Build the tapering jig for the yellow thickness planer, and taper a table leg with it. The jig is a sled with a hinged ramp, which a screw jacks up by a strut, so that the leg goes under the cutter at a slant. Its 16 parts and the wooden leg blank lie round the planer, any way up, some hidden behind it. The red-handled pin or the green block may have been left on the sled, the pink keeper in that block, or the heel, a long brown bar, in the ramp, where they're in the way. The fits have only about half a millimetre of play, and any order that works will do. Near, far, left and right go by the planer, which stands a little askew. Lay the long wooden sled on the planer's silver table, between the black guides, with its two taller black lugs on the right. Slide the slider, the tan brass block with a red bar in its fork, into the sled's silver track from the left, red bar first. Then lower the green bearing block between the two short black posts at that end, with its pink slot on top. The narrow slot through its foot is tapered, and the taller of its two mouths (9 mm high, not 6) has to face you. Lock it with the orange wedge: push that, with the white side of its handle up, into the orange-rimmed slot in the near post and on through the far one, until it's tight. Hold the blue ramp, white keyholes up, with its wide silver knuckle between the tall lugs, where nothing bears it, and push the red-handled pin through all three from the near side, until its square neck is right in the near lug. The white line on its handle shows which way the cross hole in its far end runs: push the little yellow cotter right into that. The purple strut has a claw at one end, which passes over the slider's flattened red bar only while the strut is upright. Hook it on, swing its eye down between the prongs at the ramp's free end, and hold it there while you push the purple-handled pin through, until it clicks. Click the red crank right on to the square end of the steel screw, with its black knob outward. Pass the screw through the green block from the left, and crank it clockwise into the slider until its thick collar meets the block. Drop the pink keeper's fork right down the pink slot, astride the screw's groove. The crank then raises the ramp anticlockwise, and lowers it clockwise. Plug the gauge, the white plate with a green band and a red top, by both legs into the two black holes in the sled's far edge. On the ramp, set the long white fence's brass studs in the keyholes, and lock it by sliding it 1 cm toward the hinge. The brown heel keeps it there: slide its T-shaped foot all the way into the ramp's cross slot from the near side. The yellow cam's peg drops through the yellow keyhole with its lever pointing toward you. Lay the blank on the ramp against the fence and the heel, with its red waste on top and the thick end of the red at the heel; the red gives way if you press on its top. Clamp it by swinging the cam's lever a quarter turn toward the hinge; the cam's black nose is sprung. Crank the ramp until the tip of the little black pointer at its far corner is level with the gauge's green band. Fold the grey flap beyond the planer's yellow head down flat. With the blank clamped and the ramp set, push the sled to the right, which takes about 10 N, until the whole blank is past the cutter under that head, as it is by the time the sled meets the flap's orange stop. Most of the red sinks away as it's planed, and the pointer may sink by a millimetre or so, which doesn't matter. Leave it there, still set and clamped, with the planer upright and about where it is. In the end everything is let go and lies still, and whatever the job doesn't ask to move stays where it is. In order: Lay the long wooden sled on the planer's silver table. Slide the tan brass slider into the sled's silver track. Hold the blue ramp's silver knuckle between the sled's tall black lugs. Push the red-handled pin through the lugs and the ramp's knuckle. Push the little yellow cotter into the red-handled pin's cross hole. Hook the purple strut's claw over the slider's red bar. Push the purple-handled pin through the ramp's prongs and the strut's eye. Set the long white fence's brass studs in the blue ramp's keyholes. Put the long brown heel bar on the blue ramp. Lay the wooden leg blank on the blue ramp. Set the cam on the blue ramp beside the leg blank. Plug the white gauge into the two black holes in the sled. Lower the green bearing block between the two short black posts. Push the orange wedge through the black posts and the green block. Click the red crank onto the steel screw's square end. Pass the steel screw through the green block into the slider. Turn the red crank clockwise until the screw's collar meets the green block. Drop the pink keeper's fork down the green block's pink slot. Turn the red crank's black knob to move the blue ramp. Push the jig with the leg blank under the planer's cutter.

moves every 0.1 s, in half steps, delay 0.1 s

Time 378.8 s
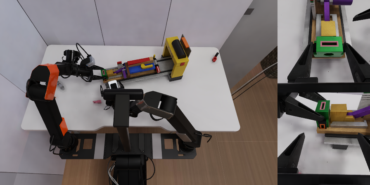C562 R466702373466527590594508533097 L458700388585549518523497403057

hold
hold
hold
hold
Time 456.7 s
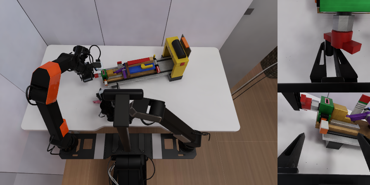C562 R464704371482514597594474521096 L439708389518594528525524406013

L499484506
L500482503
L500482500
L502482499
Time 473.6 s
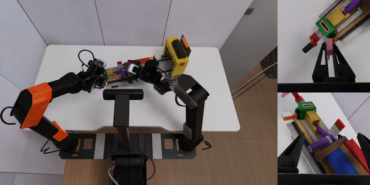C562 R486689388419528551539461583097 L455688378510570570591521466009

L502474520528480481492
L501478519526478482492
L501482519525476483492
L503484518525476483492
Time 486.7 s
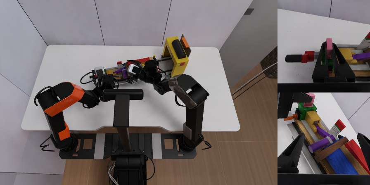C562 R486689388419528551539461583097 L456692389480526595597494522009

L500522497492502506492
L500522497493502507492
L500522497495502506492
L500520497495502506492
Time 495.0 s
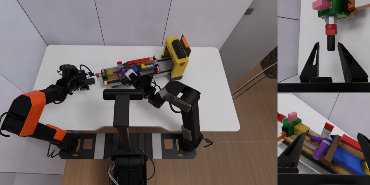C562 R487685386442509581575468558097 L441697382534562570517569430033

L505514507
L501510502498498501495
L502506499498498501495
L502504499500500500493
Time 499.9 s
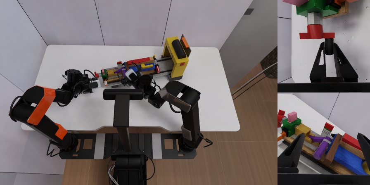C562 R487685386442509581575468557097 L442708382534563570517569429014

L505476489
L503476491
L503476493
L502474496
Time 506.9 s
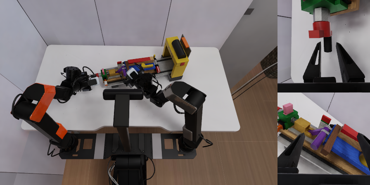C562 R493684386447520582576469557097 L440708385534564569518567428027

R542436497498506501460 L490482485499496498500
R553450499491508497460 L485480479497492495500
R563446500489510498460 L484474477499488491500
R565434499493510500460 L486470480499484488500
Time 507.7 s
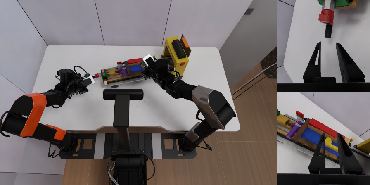C562 R515669387458536583581473553020 L435701378529563572540560431027

R572456499491510501500 L493480480497482485500
R572458499490510502500 L492478481500482486540
R573462500488512504500 L493476483500482486540
R573466500489512505500 L493478480498482487540
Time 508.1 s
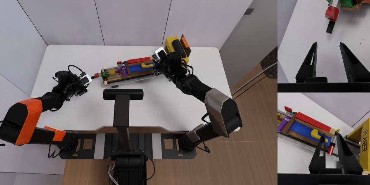C562 R529663387464544582584478549020 L434698375526561574556553436061

R573470503490512507500 L495478482498482487536
R576474503489512508500 L495476482499482484524
R574476505489512508500 L493476483497482485509
R575482509489514512500 L493476483498482487500
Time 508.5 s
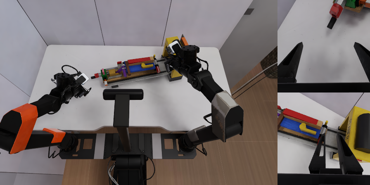C562 R543659388467550580588487545020 L432695372521562576570545444096

R575488513489516515500 L493474483500482486500
R574494515488516514500 L495478482499482484500
R571500519490516514500 L495478482497482485500
R572510523491516516500 L495476482498482487500
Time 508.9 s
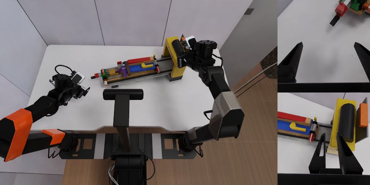C562 R557657390469552580593499536020 L430692368517562577581535454096

R570516524491516516500 L493476483498484487500
R569524525491516516500 L495478482499484484500
R567530526493516517500 L493478483499482484500
R563530524494514516500 L493478483498484487500
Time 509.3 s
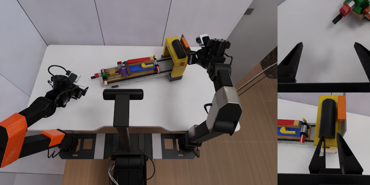C562 R571660394472552581596512526020 L428688365513562577590525465096

R540526516495508511500 L498484490500490493500
R517514507 L495482486498484490500
R501504502 L491478477495476482500
L496480483498486487500
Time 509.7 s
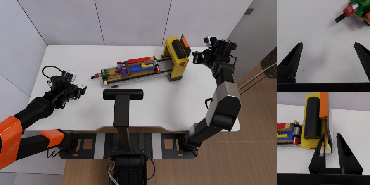C562 R576664396472553580596517522020 L426685362508563577596515478096

L497480485499490488500
L493484483496484488500
L494480485498484487500
L499486491500492493500
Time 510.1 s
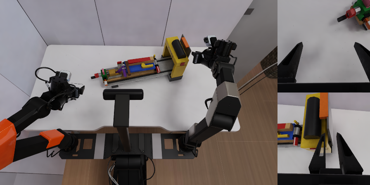C562 R576664396472553581596517522020 L425682359505564577599506488096

L497490492499494496500
L496492491497492492500
L495488489499490491500
L495486489499488491500
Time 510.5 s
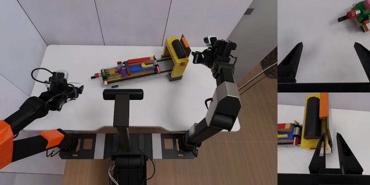C562 R576664396472553581596517522020 L424680358503564576600501495096

L498486490497490492500
L500492493499496496500
L500496497
hold
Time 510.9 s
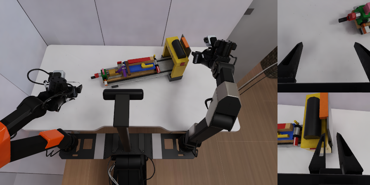C562 R576664396472553581596517522020 L423679357502565576600497499096

hold
hold
R496506508
R490512517
R488518521
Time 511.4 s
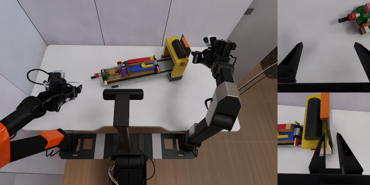C562 R575664398472551581596517522020 L423679357503565576600497499096

R489522522
R490522524
R491520526
R507514520497500502500
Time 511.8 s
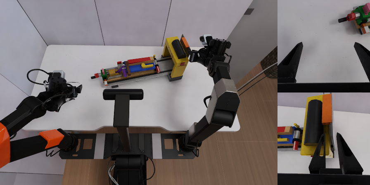C562 R573667402472552581596517523020 L423679357503565576600497499096

R521508512496502508500
R535504512496506515500
R545506512494508519500
R556512514492508523500
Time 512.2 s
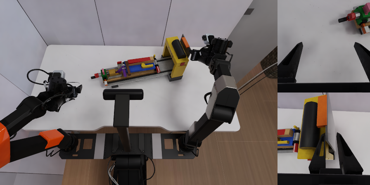C562 R576668404467551580594528521020 L423679357503565576600497499096

R566518518488510525500
R569524518487512526500
R567530519485512527500
R564536519485512527500
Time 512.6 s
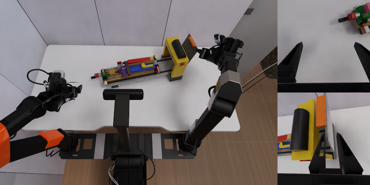C562 R587670406461549578587546514020 L423679357503565576600497499096

R563540517485510527500
R560546517485510527500
R560552517483510529500
R554556514483508529500
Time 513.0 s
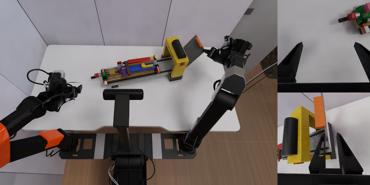C562 R597676409456548576577563505020 L423679357503565576600497499096

R551558513483508529500
R548562513482508530500
R545566512482508530500
R541570510482508530500
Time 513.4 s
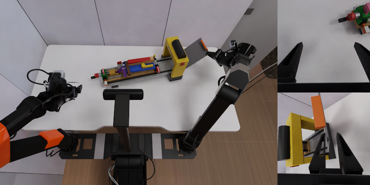C562 R606685411450546574563577495020 L423679357503565576600497499096

R537570508481506528500
R532572507481504528500
R529574507482506530500
R523574506483506529500
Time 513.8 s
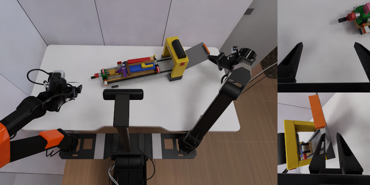C562 R611696412444543571546587484020 L423679357503565576600497499096

R519568503484504523500
R514546502489502515500
R508538501490502514500
R506534501492502513500
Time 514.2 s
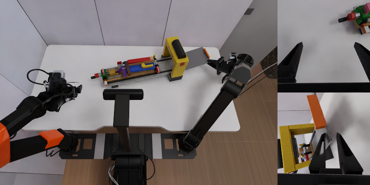C562 R613705413440541568535591477020 L423679357503565576600497499096

R506530501492502510500
R507528500494502509500
R507522500494500509500
R504520499495500506500
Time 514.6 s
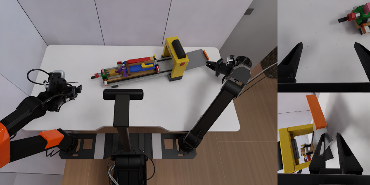C562 R613709413437539567528592473020 L423679357503565576600497499096

R504520499496502505500
R504520499496502505500
R503520498
R503518498498500504500
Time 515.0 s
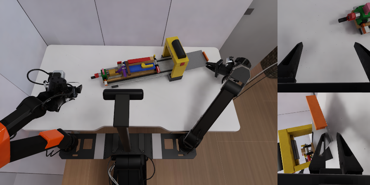C562 R613711413436539567526592471020 L423679357503565576600497499096

R503512498
R504508499
R504506499
R503506500
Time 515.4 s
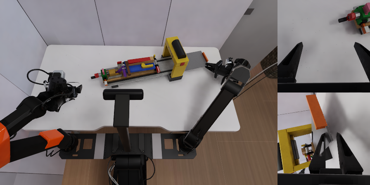C562 R613712413435537566524593471020 L423679357503565576600497499096

R502506499
R503506498
R503504500
R503504500
R502504499
R502504499
R503504500
hold
R502504499
R512492489
R523478477500502497500
R517474461503502500500
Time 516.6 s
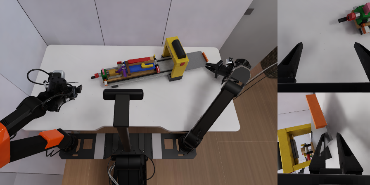C562 R615712411436539566525592470020 L423679357503565576600497499096

R503468452507498500500
R466470455510494498521
R441470461514492495521
R425468462516490491511
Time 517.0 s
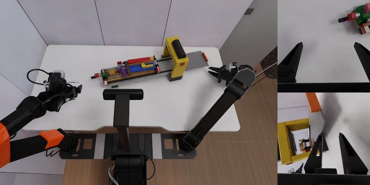C562 R613712401436538567527592473039 L423679357503565576600497499096

R445466477514492492500
R446468479513492494500
R436472474513490491500
R420476466510488490500
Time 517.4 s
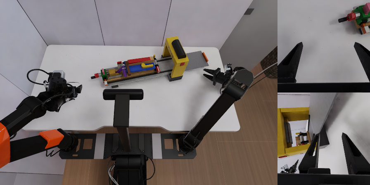C562 R603711396435537566533592480040 L423679357503565576600497499096

R445474480510490493500
R447474481509492492500
R437478476509490489500
R420478466509488489500
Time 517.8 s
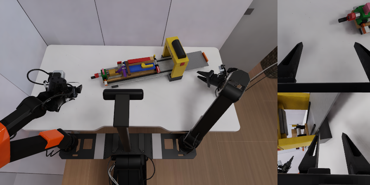C562 R592710392434540563539591484040 L423679357503565576600497499096

R445474480509490492500
R446474479509490492500
R436478474509490489500
R420480466509488489500
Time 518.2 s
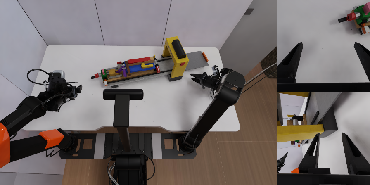C562 R582709387433543561546588488040 L423679357503565576600497499096

R445478477510490490500
R448476478510492490500
R439478472511492488500
R420476463512488486500
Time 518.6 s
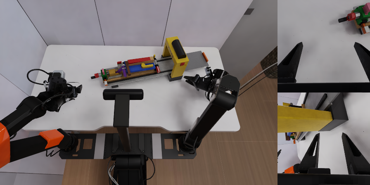C562 R571709383434547559553584492040 L423679357503565576600497499096

R446474474510490490500
R447470476513492491500
R438468475515496487500
R420466466519492485500
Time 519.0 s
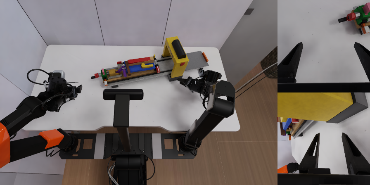C562 R561707379437551559560580496040 L423679357503565576600497499096

R446466474516492491500
R437448480520498491500
R420432487525506487500
R406404502529504485500
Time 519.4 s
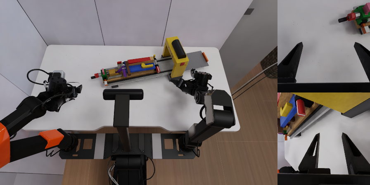C562 R550702376445551566569573500040 L423679357503565576600497499096

R419392524527510483500
R426410537518504480500
R427440536507494478500
R443466527499494481500
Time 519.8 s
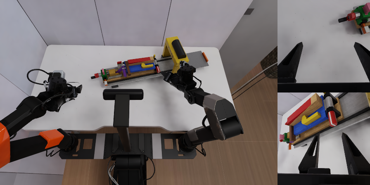C562 R537687383459552575580560502040 L423679357503565576600497499096

R438482519496490483500
R427488514497486482500
R417488517497484482500
R442492508498488490500
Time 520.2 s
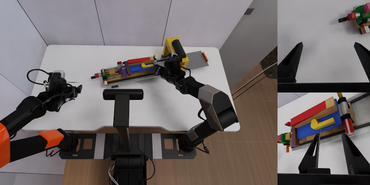C562 R526684388463558572587549505040 L423679357503565576600497499096

R441496502498490490500
R431496499497490482500
R411488501500486483500
R440494501500490490500
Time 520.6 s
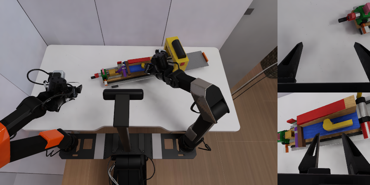C562 R515683389467563571592539508040 L423679357503565576600497499096

R441502495499492488500
R433502491500492483500
R410498490503488483500
R438502492500490490500
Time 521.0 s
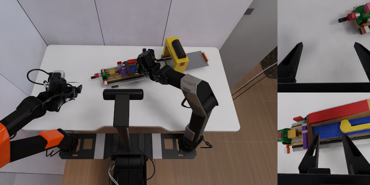C562 R503683390472565571595528512040 L423679357503565576600497499096

R442510490503492491500
R435508487507494485500
R413506480507490485500
R438510485503492491500
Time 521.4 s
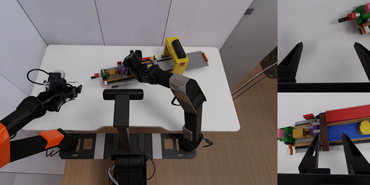C562 R492684388477564573597518515040 L423679357503565576600497499096

R442516487505492494500
R435516484510494490500
R419516478513492491500
R440516481507492495500
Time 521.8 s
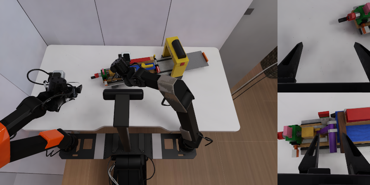C562 R481687387480560577598510518040 L423679357503565576600497499096

R446522482508494497500
R439520479514496495500
R427520473514492495500
R444522476508492497500
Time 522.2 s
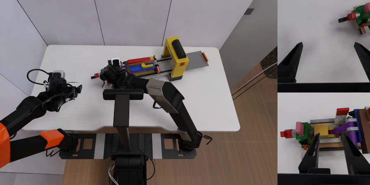C562 R471691384481554582598504520040 L423679357503565576600497499096

R459522480506496498500
R465516481509496499500
R464510479508494501500
R468512478506494501500
